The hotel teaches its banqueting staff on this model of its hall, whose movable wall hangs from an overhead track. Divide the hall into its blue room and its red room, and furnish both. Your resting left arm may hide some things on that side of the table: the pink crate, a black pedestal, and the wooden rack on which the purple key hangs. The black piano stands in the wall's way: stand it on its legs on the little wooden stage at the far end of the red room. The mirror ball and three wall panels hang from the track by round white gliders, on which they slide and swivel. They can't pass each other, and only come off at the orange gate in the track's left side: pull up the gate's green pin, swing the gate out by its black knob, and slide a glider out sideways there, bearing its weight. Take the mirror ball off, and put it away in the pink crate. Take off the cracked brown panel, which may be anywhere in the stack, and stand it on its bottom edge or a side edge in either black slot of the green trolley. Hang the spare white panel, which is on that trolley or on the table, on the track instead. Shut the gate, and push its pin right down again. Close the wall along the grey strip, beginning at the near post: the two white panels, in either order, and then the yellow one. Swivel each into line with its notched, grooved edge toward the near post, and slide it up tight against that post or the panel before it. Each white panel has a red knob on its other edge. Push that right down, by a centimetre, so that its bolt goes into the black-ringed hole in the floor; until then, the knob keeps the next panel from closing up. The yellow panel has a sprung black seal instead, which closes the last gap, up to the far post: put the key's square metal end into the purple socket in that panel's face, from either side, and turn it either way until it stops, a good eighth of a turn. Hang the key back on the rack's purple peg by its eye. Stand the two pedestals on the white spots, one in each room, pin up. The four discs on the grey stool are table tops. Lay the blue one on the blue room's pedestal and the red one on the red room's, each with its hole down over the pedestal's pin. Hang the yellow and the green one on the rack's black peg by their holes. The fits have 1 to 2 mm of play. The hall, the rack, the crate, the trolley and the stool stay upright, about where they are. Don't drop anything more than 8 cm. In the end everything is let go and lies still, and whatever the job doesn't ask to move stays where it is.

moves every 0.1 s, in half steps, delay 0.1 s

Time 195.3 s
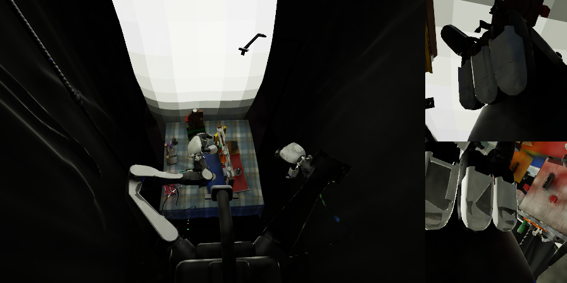C559 R584760378454589492536511407085 L500755408577509564436500577029

L512502512
L508500510
L508500510500504500487
L505500513500506500487
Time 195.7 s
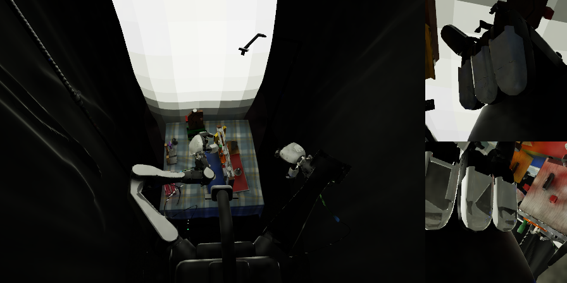C559 R584760378454589492536511407085 L501755410576509564436500577028

L501500513501504502491
L499498507501502502482
L499498503500500500484
L499498503500500500492
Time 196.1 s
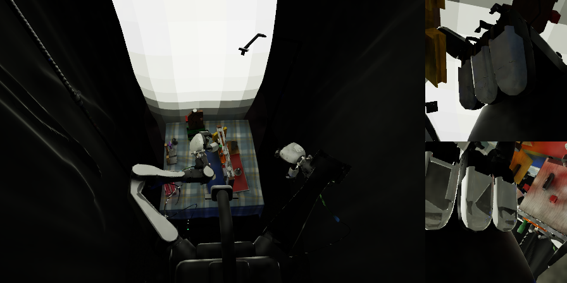C559 R584760378454589492536511407085 L502756411578510562438500578011

L499498503500500500492
L501498502500500500492
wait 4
L502502488501510497492
L505504481505516496492
L501506476505516496492
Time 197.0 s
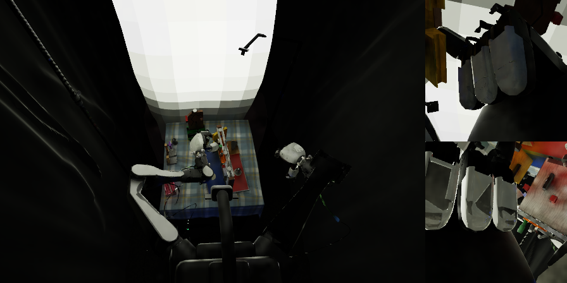C559 R584760378454589492536511407085 L503756411581508558442500581011

L500508480502510499492
L501506482500510500492
L503504481500510500492
L502502480499510498492
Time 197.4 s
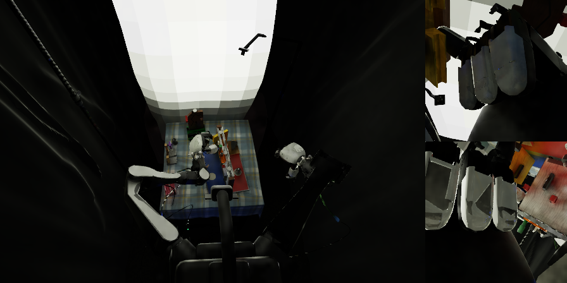C559 R584760378454589492536511407085 L503756409584506553446499584011

L502502480499510498492
L502502480500510500492
L500502485500506500492
L500502489500504500520
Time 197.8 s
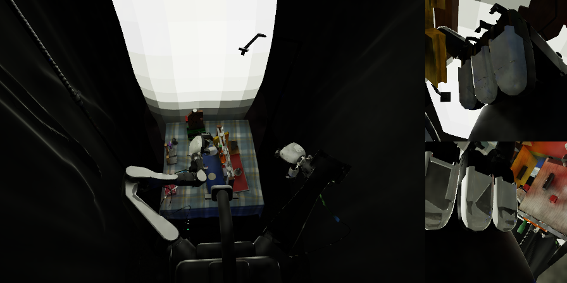C559 R584760378454589492536511407085 L503756406587506549451499587011

L501500493500502500520
L502500495499502498515
L504502494499500498510
L502502495500500500507
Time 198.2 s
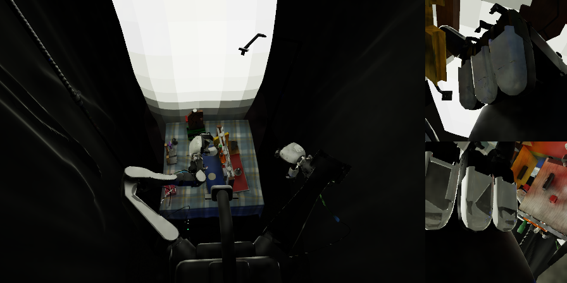C559 R584760378454589492536511407085 L503756406588505548452499588020

L502502495500500500506
L500502496498500501505
hold
hold
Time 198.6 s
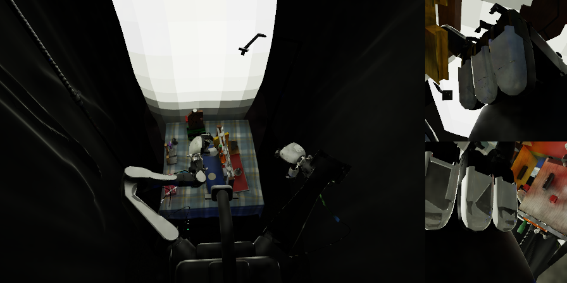C559 R584760378454589492536511407085 L504756405588506547453499588021

hold
hold
hold
L500496496499510503509
L501492491498518505509
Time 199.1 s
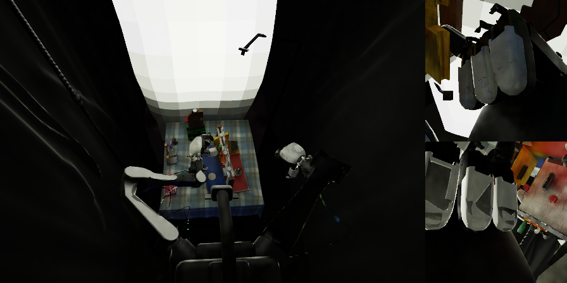C559 R584760378454589492536511407085 L504756404588506546454499589022

L494490485496526510516
L489488483495528513514
L487488479496530510521
L486488478497532508517
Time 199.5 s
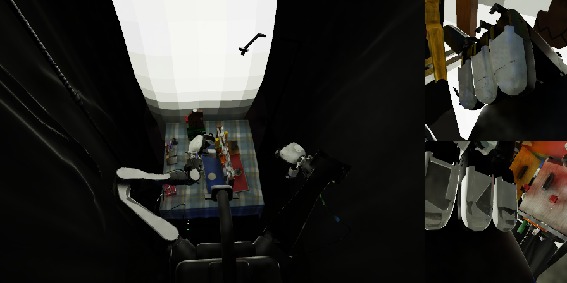C559 R584760378454589492536511407085 L504755401595513530470500595033

L483498475496532506524
L479506476498530505519
L482508482500528504516
L482510488500526504511
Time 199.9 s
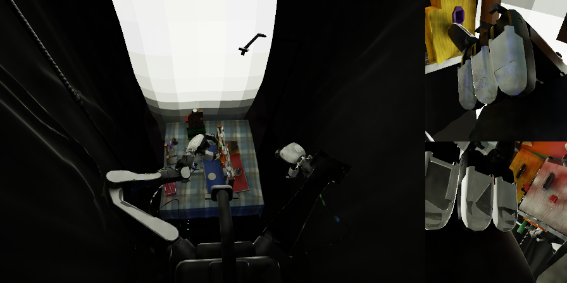C559 R584760378454589492536511407085 L504753395599515507493499600051

L495506489499516503508
L509506485499506503506
L495504498498502501505
L474502511
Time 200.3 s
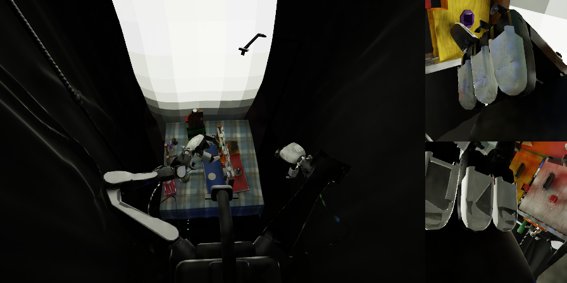C559 R584760378454589492536511407085 L503754393599516497503499600057

L471502529499494498496
L473502544501484497500
L488498544501482493485
L501498534501486493486
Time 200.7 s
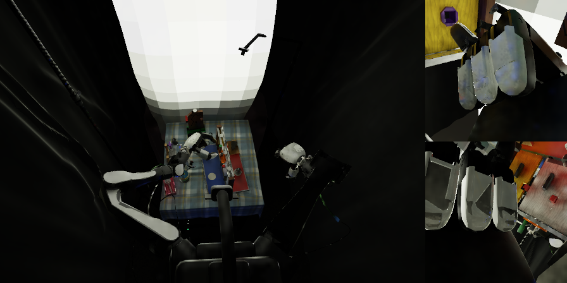C559 R584760378454589492536511407085 L500754398599514502498500600056

L506498526501490493490
L507498521501492493500
L501498519502492495500
L501498519500492496493
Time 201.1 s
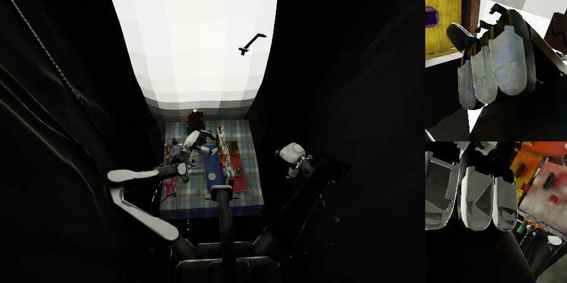C559 R584760378454589492536511407085 L500754402599509510490500600045

L501500517500492496493
L501498517501492497495
L502498514501494497500
L502498510
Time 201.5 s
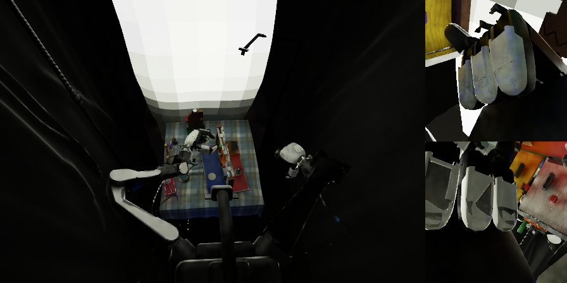C559 R584760378454589492536511407085 L500754405599507514486500599040

L500498506
hold
hold
hold
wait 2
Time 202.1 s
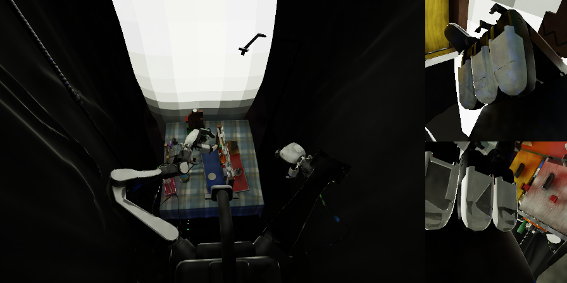C559 R584760378454589492536511407085 L500754406599507515485500599040

hold
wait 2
L491502499499500509500
L482504499497498519500
L471502497495498528500
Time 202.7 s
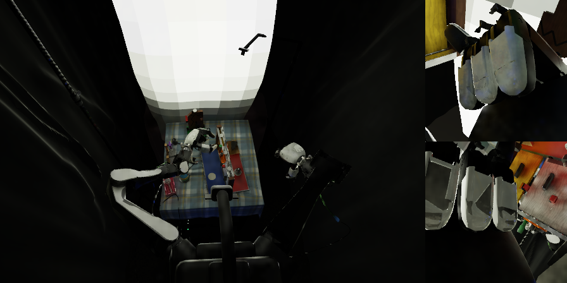C559 R584760378454589492536511407085 L499755406598511516484500599040

L461498495495500535500
L456496494497502534500
L455496497497500534500
L454500498495500535500
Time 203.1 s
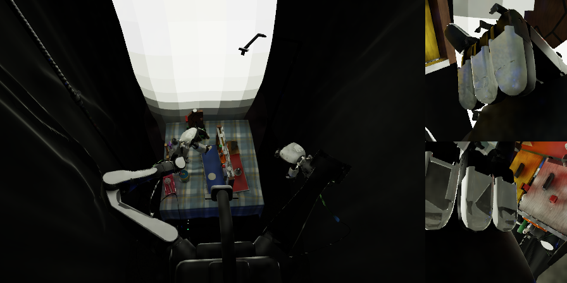C559 R584760378454589492536511407085 L492756406592536515484499599040

L456498499495500535500
L456498499497500534505
L456496499497500534505
L456498499495500535500
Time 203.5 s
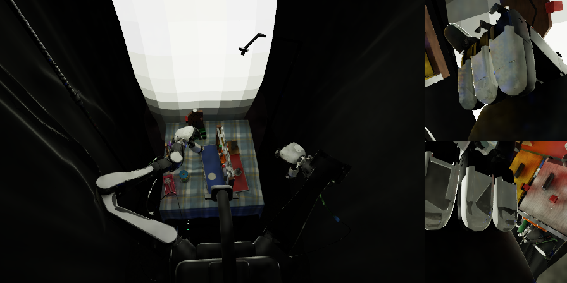C559 R584760378454589492536511407085 L482758406579559513484499599039

L458498498495500535500
L459498500497500534500
L455498501497500534500
L455498501495500535505
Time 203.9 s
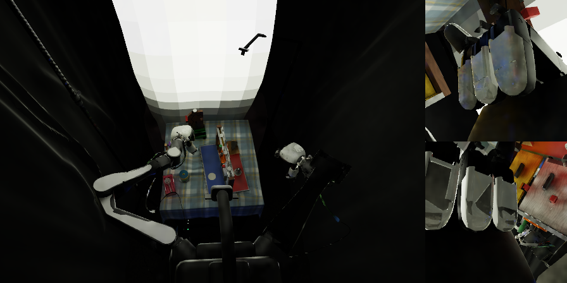C559 R584760378454589492536511407085 L473759405561579510485499599039

L456498503492500534505
L458496504492500534506
L458496504495498535506
L460496504495500535506
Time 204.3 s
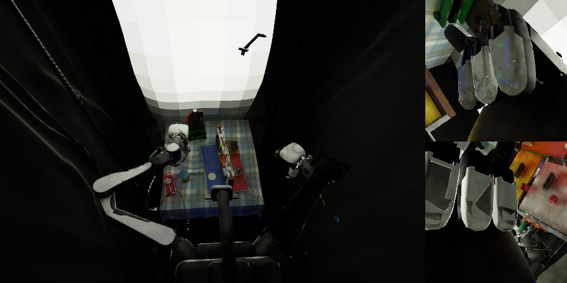C559 R584760378454589492536511407085 L464759405539592505486501599041

L461498501491500534506
L460496502491500534506
L460494504491500534506
L460496504491500534506
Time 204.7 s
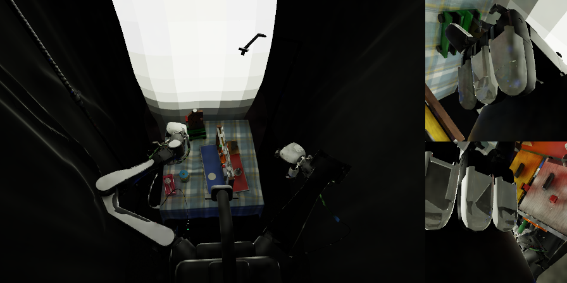C559 R584760378454589492536511407085 L454759405511599498487504599043

L465496504492500532506
L477498501496500521505
L483500501496500517506
L480502500494500518505
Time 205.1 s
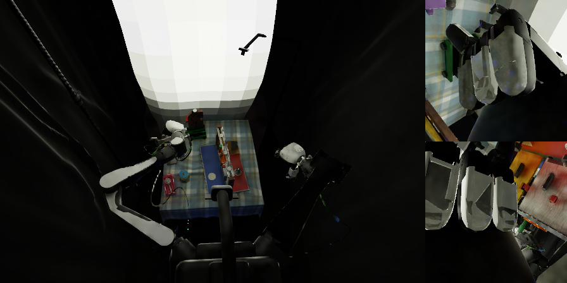C559 R584760378454589492536511407085 L448758405496600494486506599045

L480502500494500518505
L482502499495500515500
L487502499496500510500
L487500499496500510505
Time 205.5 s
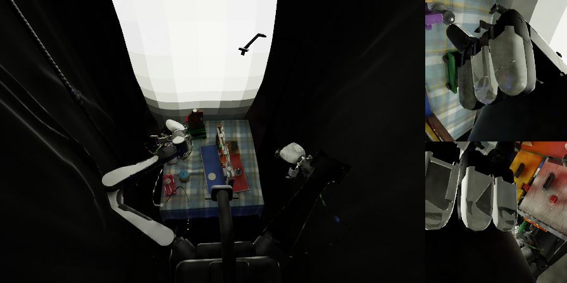C559 R584760378454589492536511407085 L445758405486599491486507599046

L485500500496500512500
L485500500496500512500
L491502499497500508500
L496502500
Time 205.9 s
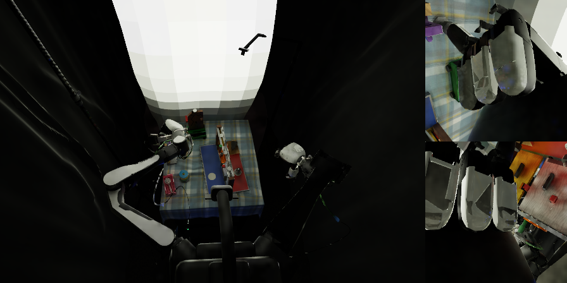C559 R584760378454589492536511407085 L443757405479597489485508599047

hold
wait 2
L502522510
L506538519
L507536517
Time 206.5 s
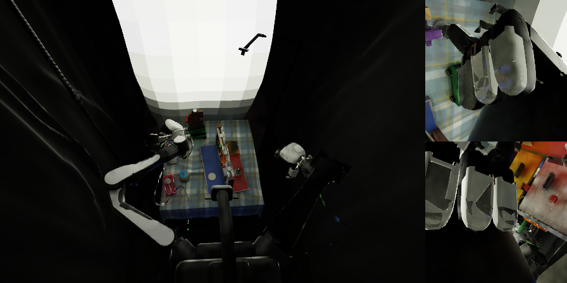C559 R584760378454589492536511407085 L442759407477597489484508598048

L508530514
L505528513
L505528511
L504524509
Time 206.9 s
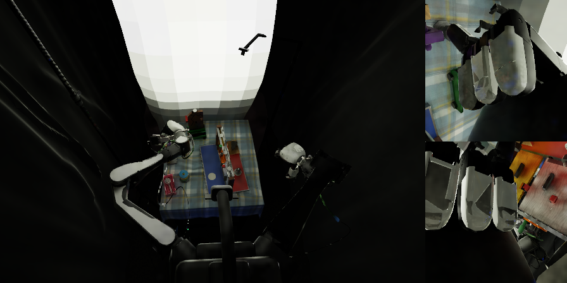C559 R584760378454589492536511407085 L443765409478597488484509598048

L504518509
L502516506
L498516501
L497518499
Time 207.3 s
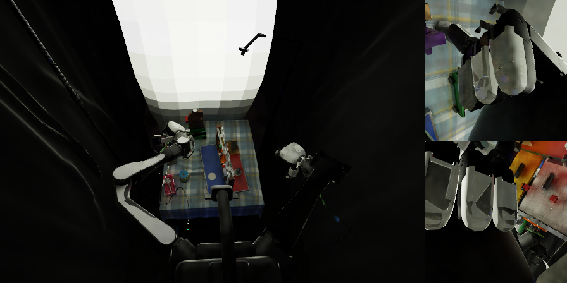C559 R584760378454589492536511407085 L443769410478597488485509598048

L497516499
L499510498500500500460
L500504500500500500460
L500500500500500500468
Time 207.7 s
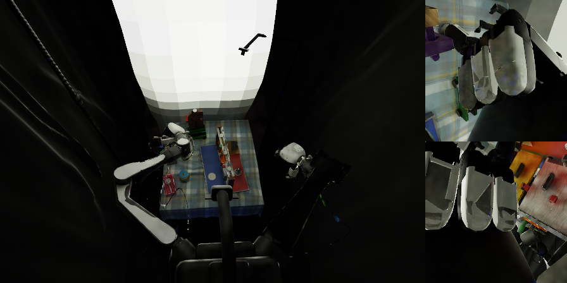C559 R584760378454589492536511407085 L443771410478597488484509598034

L500500500500500500484
L500500500500500500484
L500500500500502500484
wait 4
L510496502498496496490
L519492503497492493490
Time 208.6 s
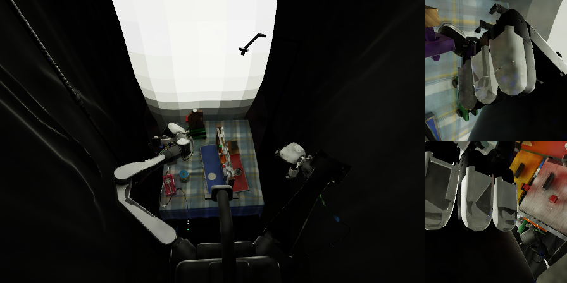C559 R584760378454589492536511407085 L443771410477597488485509598027

L533490506500494494490
L545492509
L554494504504500488490
L558494499507502475490
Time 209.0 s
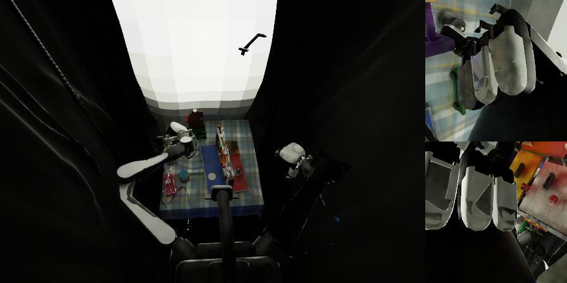C559 R584760378454589492536511407085 L449771411482597486482510598027

L550490494510502468490
L535490490511502463490
L525490487511500463490
L521492487509500464490
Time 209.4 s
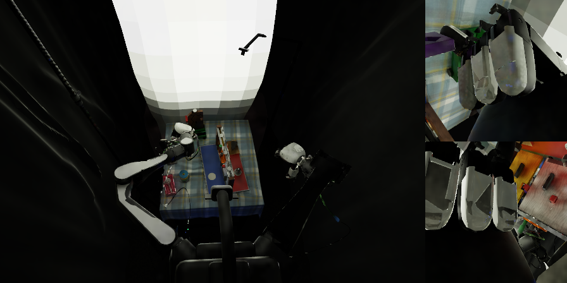C559 R584760378454589492536511407085 L459770410506600493485508599027

L521492487509500464490
L523492488509502464490
L522492486509502464490
L522492484507500465490
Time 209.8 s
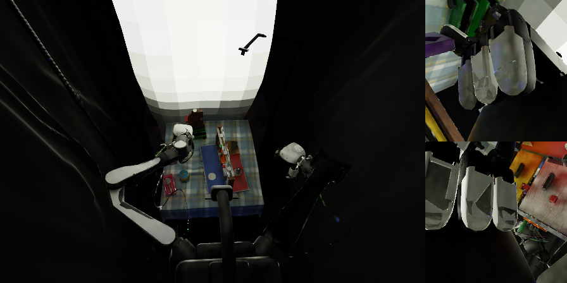C559 R584760378454589492536511407085 L466768409533595500487504599027

L522490484507500465490
L524488486507502465490
L525488487507502465490
L525488487505502465490
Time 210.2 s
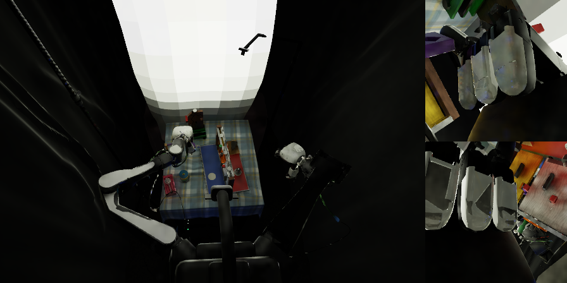C559 R584760378454589492536511407085 L473765407557582505489502599027

L525488487503502466490
L525486487502502464490
L527484487504502464490
L527484487504500464490
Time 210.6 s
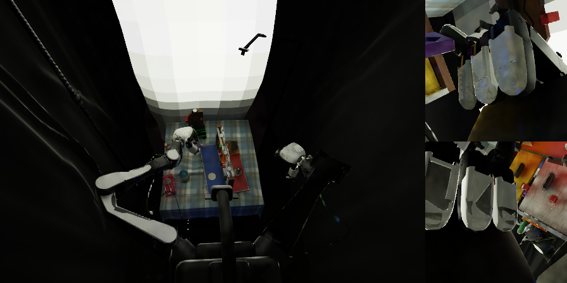C559 R584760378454589492536511407085 L480761405577563507491501600027

L527486491502500464490
L527488497503500466490
L525492503503500471490
L521496504503500477490
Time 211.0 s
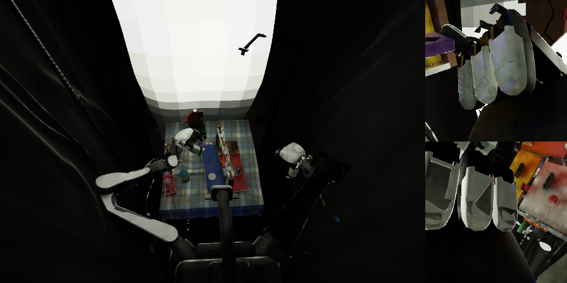C559 R584760378454589492536511407085 L486757403591540507492501600027

L519498505503502481490
L510498504502500488490
L508500508
L509498507
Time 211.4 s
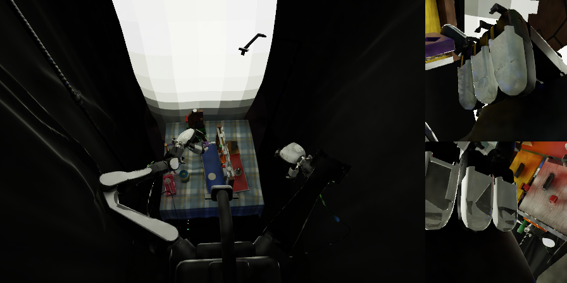C559 R584760378454589492536511407085 L490757403595530506494501600027

L514494507
L518494506
L518490508503500497490
L514492507
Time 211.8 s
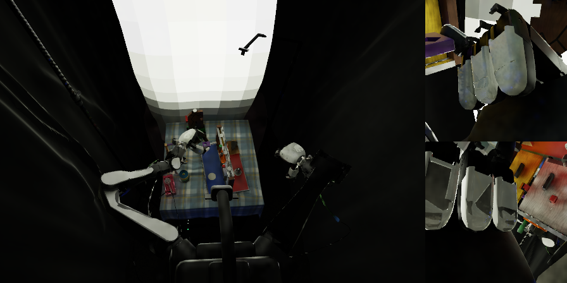C559 R584760378454589492536511407085 L492758404595530506494501600027

L507494506
L500494506
L500494506
L500494504
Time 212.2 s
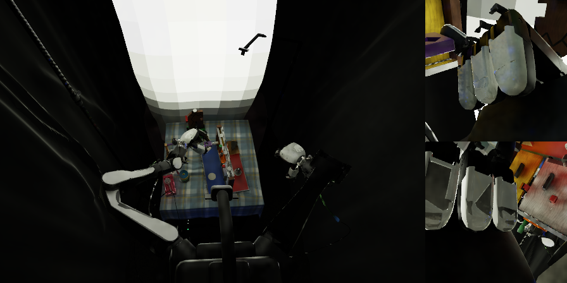C559 R584760378454589492536511407085 L493757404595529505494501600027

L500494504
L499496503
hold
hold
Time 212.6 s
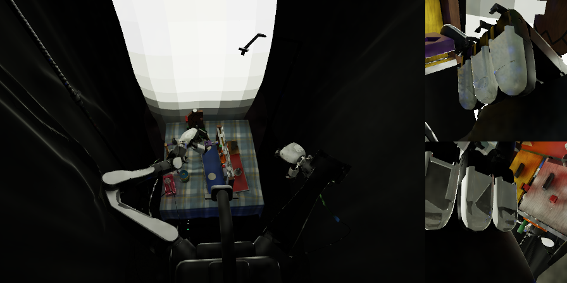C559 R584760378454589492536511407085 L493757404595529506494500600027

hold
L503498503
L508498503501504502490
L510498504
L512500504
L514502503
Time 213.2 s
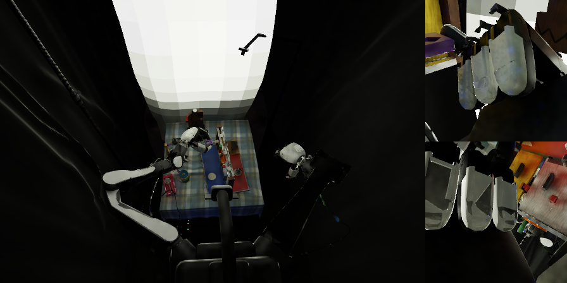C559 R584760378454589492536511407085 L494756405595530505495499600027

L515502500
L515502500
L516500502
L512500502
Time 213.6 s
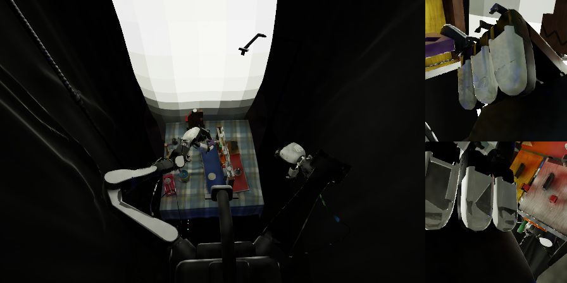C559 R584760378454589492536511407085 L497757405595530505495500600027

L507500501
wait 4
L501502493
L502504488
L502504488
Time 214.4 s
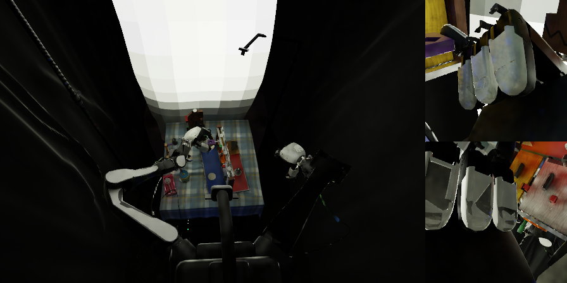C559 R584760378454589492536511407085 L498756406595530505495499600027

L505502485
L504502483
L505502481
L505500481
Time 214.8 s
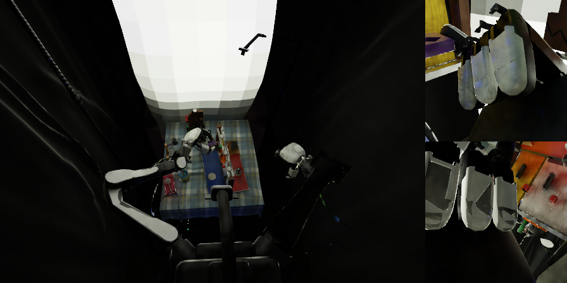C559 R584760378454589492536511407085 L498756404595530506494499600027

L505500485
L503500492
L502502495
L502502495
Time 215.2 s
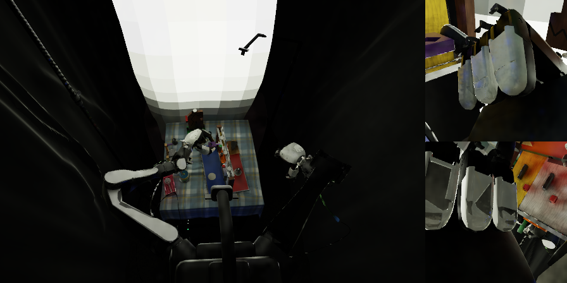C559 R584760378454589492536511407085 L499756402595530505495499600027

L502500495
L503500497
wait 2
L500498500488502498490
L498496505477500497490
L497498503468502496490
L496498506465500495490
L500496504467502494490
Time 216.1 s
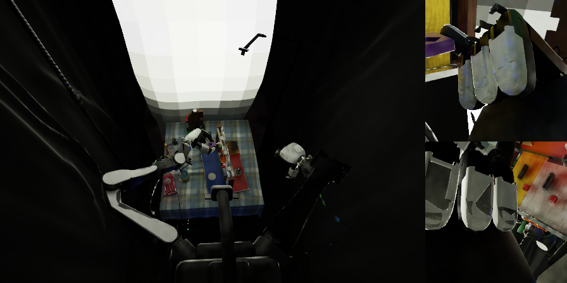C559 R584760378454589492536511407085 L498756402596527501494517598027

L502496504472502495490
L502494504476502495490
L502494504478502494490
L500496506478502494490
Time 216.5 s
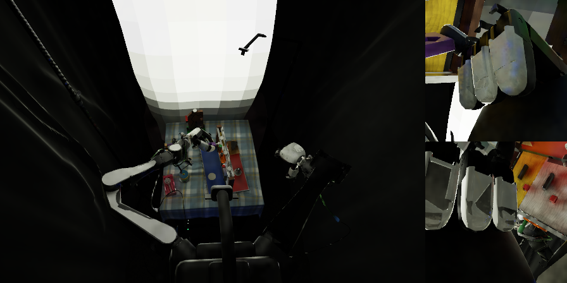C559 R584760378454589492536511407085 L498756402597523495495538592027

L498496510479500496490
L498496510477498497490
L499496509474498496490
L499496507472500495490
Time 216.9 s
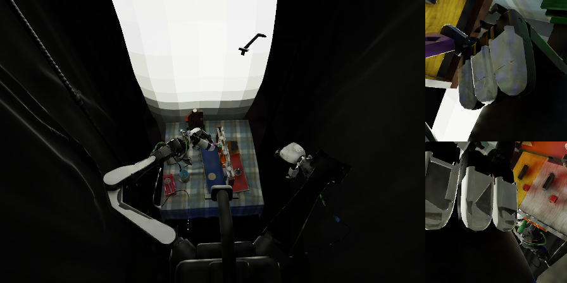C559 R584760378454589492536511407085 L498756402598519491497554584027

L499496507469500493490
L499500507465500493490
L500500506461500495490
L500498506461500495490
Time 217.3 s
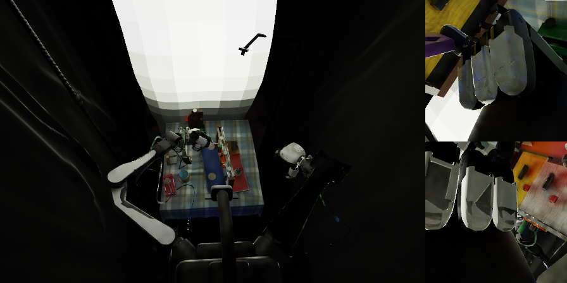C559 R584760378454589492536511407085 L498756402599511487501572569027

L502498506461500495490
L502498506467500494490
L502498506472498495490
L503500503481498497490
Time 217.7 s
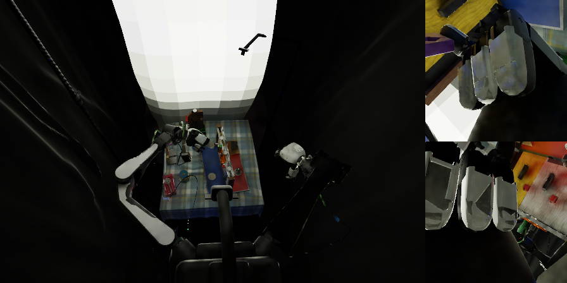C559 R584760378454589492536511407085 L498756402599504484505586551027

L503500503491498499490
L503498503
L503498503
L503498503
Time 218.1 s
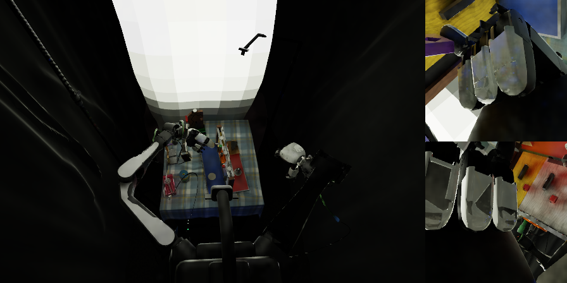C559 R584760378454589492536511407085 L498756401599503484505588546027

L503498503
L503498503
L503500503
hold
hold
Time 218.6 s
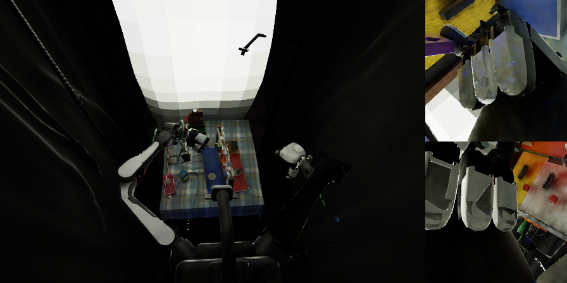C559 R584760378454589492536511407085 L498756401599503484505589546027

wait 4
L499502498509500501490
L498504494519502503490
L495502498523500503490
L494500496523500503490
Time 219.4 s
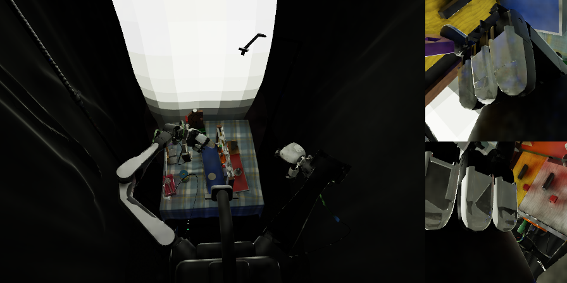C559 R584760378454589492536511407085 L499756402599505485504586551027

L475500491514502503490
L456502488506504504490
L442502490504504509490
L438504491506506515490
